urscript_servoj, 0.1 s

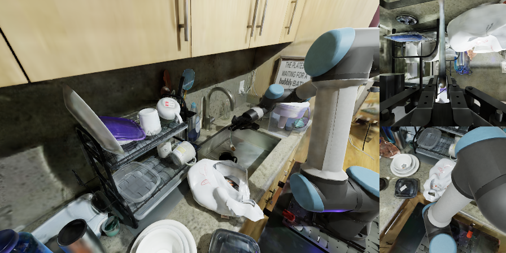R joints -230 -70 107 -65 -33 24, 508 -78 360, 33 91 -26, -94 35 1, 13. Camera 207 602 800, 57 -64 -51, -75 -66 -3
servoj([-4.0177, -1.2269, 1.8706, -1.1284, -0.5774, 0.4210])
rq_move(216)

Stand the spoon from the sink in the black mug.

servoj([-3.9306, -1.2940, 1.9602, -1.2025, -0.5068, 0.4865])
rq_move(255)
